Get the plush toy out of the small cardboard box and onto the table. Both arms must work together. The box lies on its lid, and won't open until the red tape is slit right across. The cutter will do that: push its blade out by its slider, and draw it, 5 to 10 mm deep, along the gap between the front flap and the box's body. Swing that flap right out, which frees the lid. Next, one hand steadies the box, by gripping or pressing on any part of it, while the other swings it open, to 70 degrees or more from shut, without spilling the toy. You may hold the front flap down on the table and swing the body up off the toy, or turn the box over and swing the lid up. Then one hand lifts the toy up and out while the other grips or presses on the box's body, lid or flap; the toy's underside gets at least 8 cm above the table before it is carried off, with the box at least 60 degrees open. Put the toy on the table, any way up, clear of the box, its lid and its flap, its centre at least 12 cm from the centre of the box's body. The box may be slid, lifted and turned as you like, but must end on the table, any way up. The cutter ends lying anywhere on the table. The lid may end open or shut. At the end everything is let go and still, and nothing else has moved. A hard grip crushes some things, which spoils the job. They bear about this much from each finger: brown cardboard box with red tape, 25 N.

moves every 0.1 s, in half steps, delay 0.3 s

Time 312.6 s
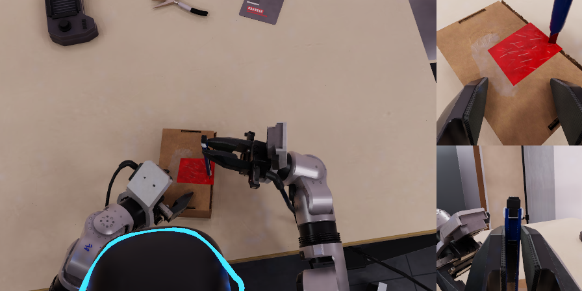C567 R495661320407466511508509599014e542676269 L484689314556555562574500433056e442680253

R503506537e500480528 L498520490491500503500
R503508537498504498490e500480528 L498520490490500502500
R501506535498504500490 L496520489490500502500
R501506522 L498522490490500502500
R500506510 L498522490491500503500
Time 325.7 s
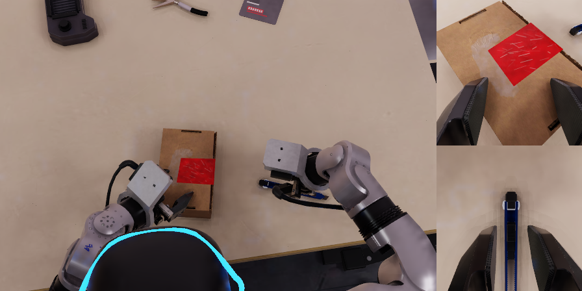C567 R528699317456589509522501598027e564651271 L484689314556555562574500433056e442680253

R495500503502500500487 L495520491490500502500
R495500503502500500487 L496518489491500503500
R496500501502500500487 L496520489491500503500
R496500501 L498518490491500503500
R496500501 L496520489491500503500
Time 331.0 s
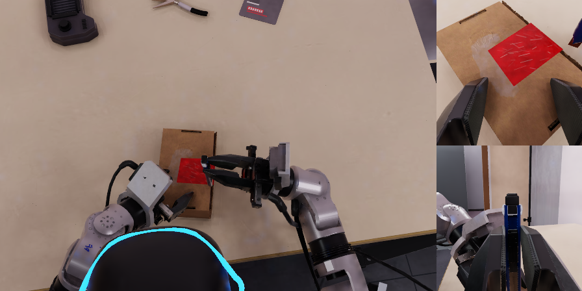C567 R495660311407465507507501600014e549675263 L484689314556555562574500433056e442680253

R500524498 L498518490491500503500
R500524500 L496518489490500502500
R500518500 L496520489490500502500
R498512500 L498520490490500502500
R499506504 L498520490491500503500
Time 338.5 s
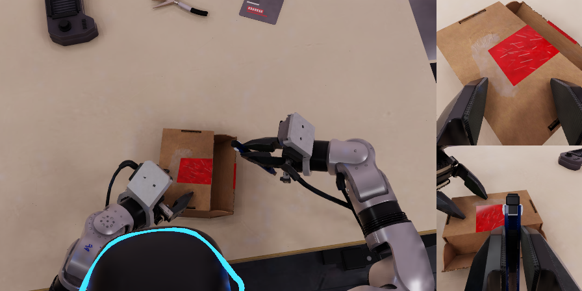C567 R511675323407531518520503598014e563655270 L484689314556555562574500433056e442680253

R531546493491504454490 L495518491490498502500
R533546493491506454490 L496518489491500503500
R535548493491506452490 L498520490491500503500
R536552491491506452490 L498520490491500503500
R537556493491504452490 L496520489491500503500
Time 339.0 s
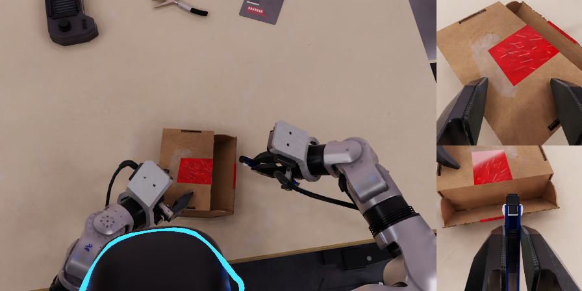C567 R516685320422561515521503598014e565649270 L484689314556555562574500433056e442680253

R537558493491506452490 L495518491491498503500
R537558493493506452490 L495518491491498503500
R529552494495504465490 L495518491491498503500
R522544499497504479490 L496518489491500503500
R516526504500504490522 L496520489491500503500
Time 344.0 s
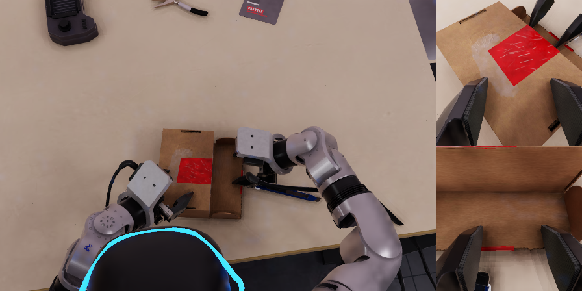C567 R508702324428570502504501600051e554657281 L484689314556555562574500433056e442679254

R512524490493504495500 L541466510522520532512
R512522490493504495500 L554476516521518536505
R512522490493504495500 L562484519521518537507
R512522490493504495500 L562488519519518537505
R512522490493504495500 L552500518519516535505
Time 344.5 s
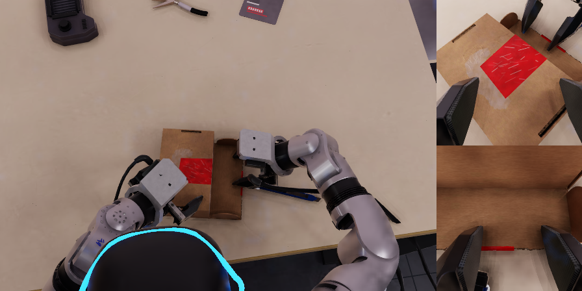C567 R508702324427568501503501600051e553658281 L489685314552561559567514427073e443676262

R512522490493504493500 L544510517520516531500
R512522490493504495500 L528528512518514527500
R512522490493504495500 L523538510519514523500
R512522490493504495500 L511522510514510512500
R512522490493504495500 L499502510512506504500
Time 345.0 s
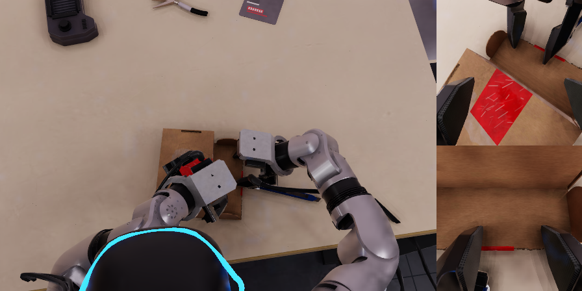C567 R508702324427568502503501600051e553658281 L499687317542568560549539422081e450670273

R512522490493504495500 L492472511511504496500
R512522490493504493500 L489456508513502494500
R512522490493504493500 L482450509513500492500
R512522490491504493500 L480448509513500492500
R514522490491504495500 L476446509514502490500
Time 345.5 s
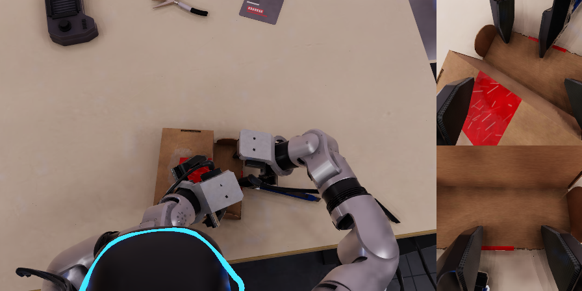C567 R508702324427568502503500600051e553658281 L499692317540569561540546421081e448670273

R514522488491504495500 L470442510512502488500
R512522488493504495500 L460442508512500486500
R512522488493504493500 L452444509511496481500
R514522490493504493500 L448448508511494479500
R514522490491504493500 L446452508509496479500e442486467
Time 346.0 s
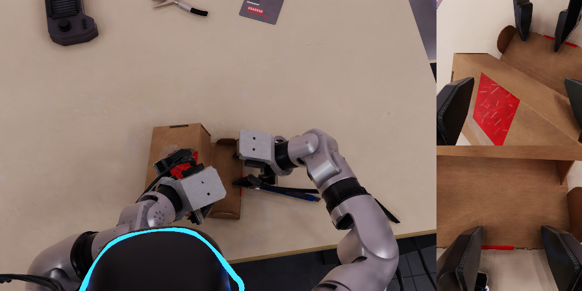C567 R508702324427568502503500600051e553658281 L493684317543564564542548423081e442668272

R514522488491504495500 L442458509507496483500e441484463
R512522488491504495500 L440464509505496482500
R512522490493504495500 L438474509500496484500
R512522490493504495500 L434480510500496486500
R512522488491504495500 L434490510498496488500
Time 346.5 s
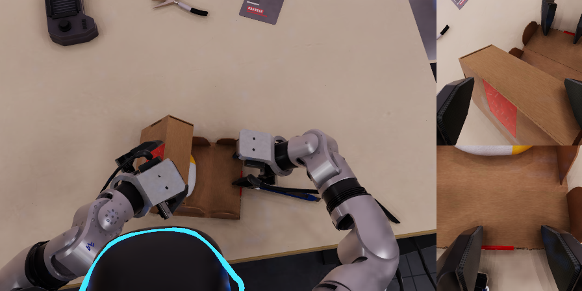C567 R508702324427568502503500600051e553658280 L481676318549556567550545426081e430666265

R512522488491504495500 L434494510496496487500
R512522488491504495500 L438492509497496491500
R512522490493504495500 L442488509499496494500
R507492493501494492505 L461506502496496497500
R503462496511486492505 L476520498492496499500
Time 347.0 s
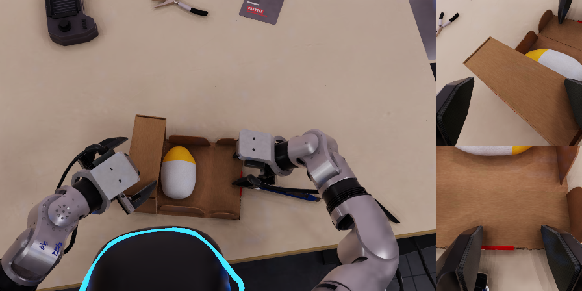C567 R508702324427568502503500600051e554658280 L468675318552553567557537426081e422665255

R500454500515484492500 L484526498492496501500
R488448500523474495508 L486522498491496503500
R488452500527470492507 L486520498493496503500
R492454497530466488511 L484518498493494503500
R491456495530464486508 L486518498493494503500
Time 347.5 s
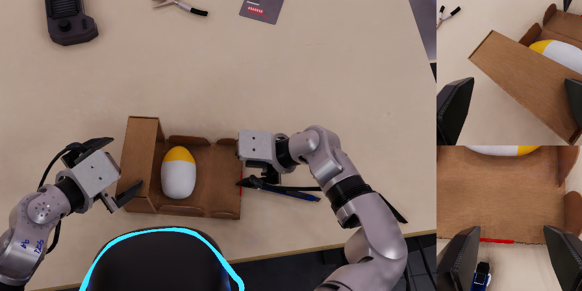C567 R509699324431572501497495600057e555655280 L463676319555552565558533425081e420664251

R489460492531464484510 L484518500493494503500
R489462492531464484507 L484518498493494503500
R485466492531464484509 L484518498493494503500
R481470491530466486507 L484518498493494505500
R477474490530466486500 L484518498493494505500
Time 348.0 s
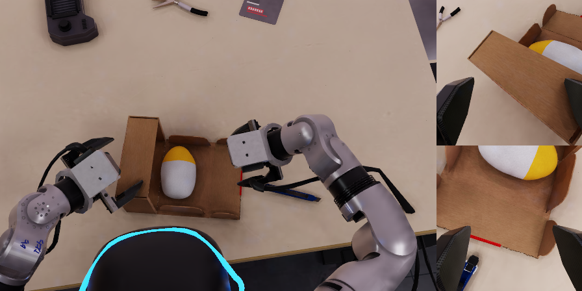C567 R507690323438578501471476593073e557651282 L463676319555552565558533425081e420664251

R475476492531466484500 L484518500493494505500
R471480494531464484500 L484518500493494505500
R467486491529464484500 L484518498493494505500
R465490491526468486500 L484518498493494503500
R469492491524472487500 L484518500493494503500
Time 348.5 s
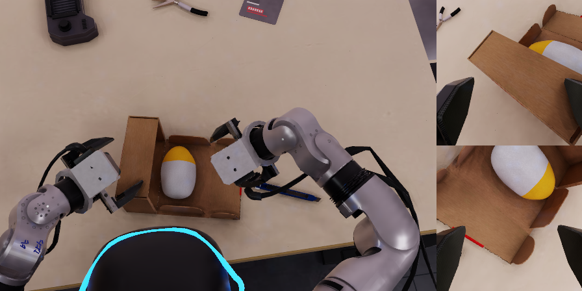C567 R503685322446584504446462575081e556647284 L463676319555552565558533425081e420664251

R475492492520476489500 L484518500493494505500
R484494496513486494500 L484518498493494505500
R486494498511488496500 L484518498493494505500
R486492498511488496500 L484518498493494505500
R482492497513486494500 L484518498493494505500
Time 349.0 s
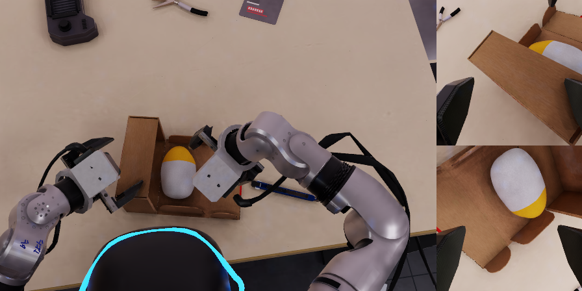C567 R496683320454588508428457555081e553646287 L463676319555552565558533425081e420664251

R482492495513484494500 L484518498493494505500
R482492497513484494500 L484518498493494505500
R490492499509490497500 L484518498493494505500
R494494499504494499500 L484518498493494505500
R498494500 L484518498493494503500
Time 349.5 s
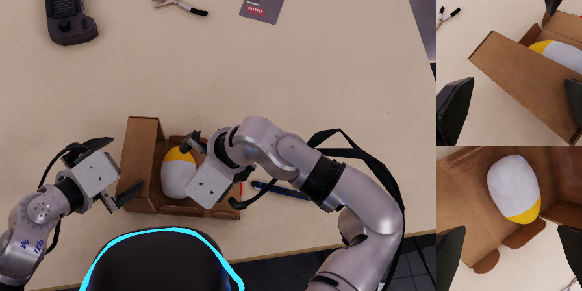C567 R493683319456589511422456544081e551646288 L463676319555552565558533425081e420664251

R500496502 L484518500493494503500
R498494502 L484518500493494505500
R500494502 L484518500493494505500
R500496502 L484518498493494505500
L484518498493494505500
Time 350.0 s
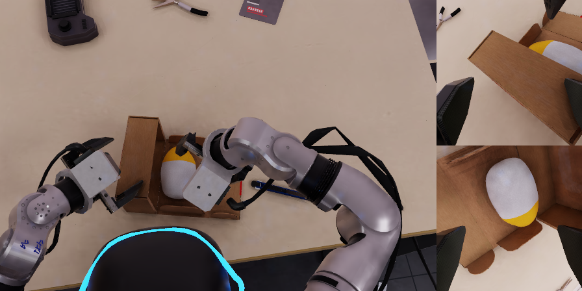C567 R492683319457590511420456541081e551646288 L463676319555552565558533425081e420664251

L484518498493494505500
L484518500493494505500
L484518500493494505500
L484518498493494505500
L484518498493494503500
L484518498493494503500
R491508503512488500500 L484518498493494505500
R483518508522476499500 L484518498493494505500
R479528507529468496500 L484518498493494505500
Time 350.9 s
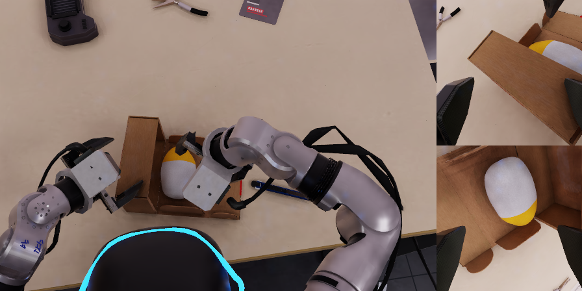C567 R492682319457590512420456540081e550646289 L463676319555552565558533425081e420664251

R479534505529466494500 L484518500493494505500
R479536505529464494500 L484518498493494505500
R479536503529464494500 L484518498493494505500
R475550502521474495500 L484518498493494505500
R470562499512484498500 L484518498493494503500
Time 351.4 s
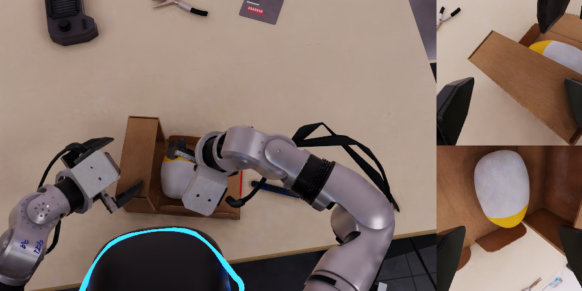C567 R488685321454587520414451515081e549648289 L463676319555552565558533425081e420664251

R472564500504492499496 L484518498493494503500
R480556499 L484518500493494505500
R490536499499500496460 L486518498493494505500
R499520496498500498460 L484518498493494505500
R501510496498500498460 L484518498493494505500
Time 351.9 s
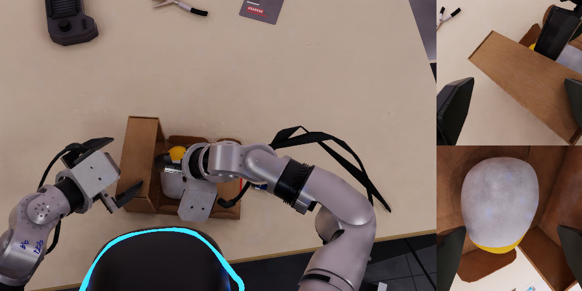C567 R481695322452584524413451496079e544652290 L463676319555552566558533425081e420664251

R499506494498498500460 L484518498493494503500
R501508494498500500460 L484518498493494503500
R499506494498498500460 L484518500493494505500
R499504494 L486518498491494505500
R499504494 L484518498491494505500
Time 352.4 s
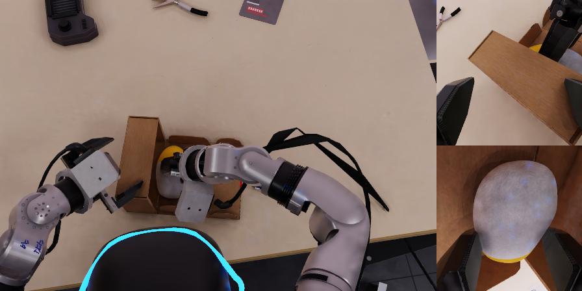C567 R481698323453585524412452496049e543653290 L463676319555552566558533425081e420664251

R511482496 L484518498493494503500
R521462495 L484518498493494503500
R523424497 L484518498493494503500
R514392500 L486518498493494503500
R510378498 L486518498493494505500
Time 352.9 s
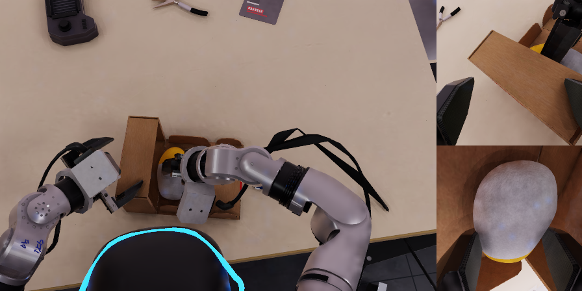C567 R482697322454585523412453496049e543652290 L463676319555552565558533425081e420664251

R509376495 L484518498493494505500
R503418496 L484518498493494503500
R499460496 L486518498493494503500
R500490498 L486518498493494503500
R500490502 L484518498493494505500
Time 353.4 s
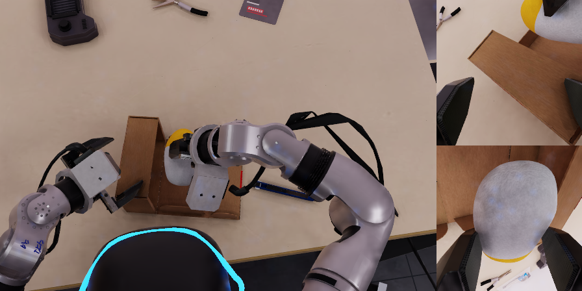C567 R487676322454585524412454495049e548643291 L463676319555552566558533425081e420664251

R499492504 L484518498493494505500
R499492504 L484518498493494503500
R501494504 L484518498493494503500
R502496502 L484518500493494503500
R500496502 L486518498491494505500
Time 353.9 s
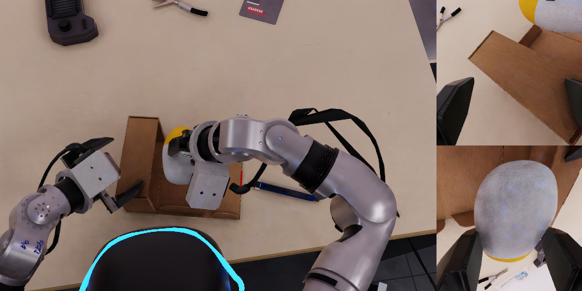C567 R486674322453585523412453495048e548641291 L463676319555552566558533425081e420664251

L486518498491494505500
L484518498491494505500
L484518498493494503500
L486518498493496503500
R527504510500506500490 L486518498493494503500
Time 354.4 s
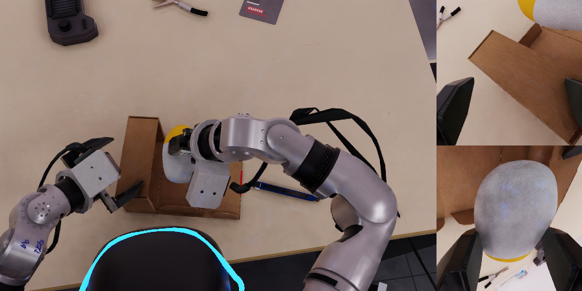C567 R487673322453585523412452495048e548641291 L463676319555552565558533425081e420664251

R556508520500512500490 L484518498493494503500
R573510527500514500490 L484518498493494503500
R573510527500514500490 L484518498493494503500
R575510527500514500490 L486518498493494505500
R577510528500514500490 L486518498491494505500
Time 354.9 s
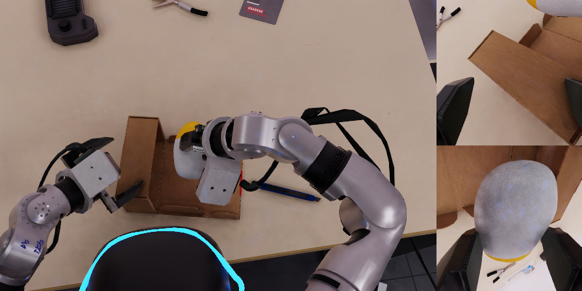C567 R493674324454585526412453500048e551641289 L463676319555552566558533425081e420664251

R579512528500514500490 L484518498493494505500
R579512528500514500490 L484518498493494503500
R579514528500514500490 L484518498493494503500
R575526527500514500490 L484518498493494503500
R573540525500514498490 L486518498493496503500
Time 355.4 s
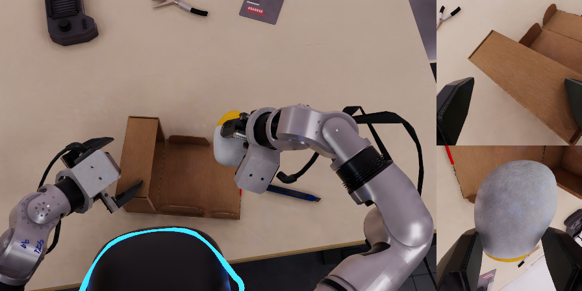C567 R509675331457585531413452510048e558639284 L463676319555552566558533425081e420664251

R558538519500510498490 L486518498493496503500
R549548513 L484518498493494505500
R541564512 L484518498493494505500
R533562507 L484518498493494505500
R534564505 L484518498493494505500
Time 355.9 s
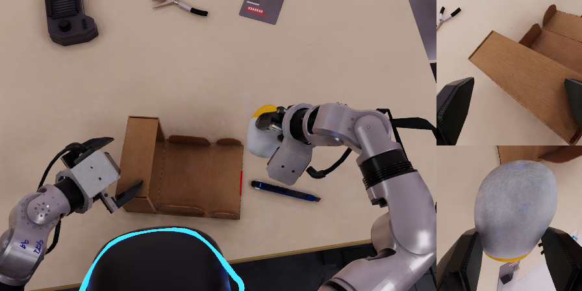C567 R523681336459584535414451518048e559640282 L463676319555552566558533425081e420664251

R534572503 L484518498493494505500
R526566500 L486490502497496504500
R521552495497500493490 L487464506503496505500
R513530494497500495534 L464456497
R509518493497500495534 L447446490510498500500
